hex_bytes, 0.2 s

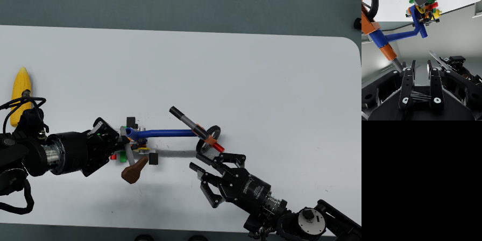R 38 858 171, -84 9 53, -54 -20 -82, 25. L -123 803 202, 64 70 31, 40 -65 65, 11. Camera 1044, 0 95 30, 100 0 0

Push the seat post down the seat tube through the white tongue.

79282A8077817DA6CCA1D71D90986D7C26E5898FFF
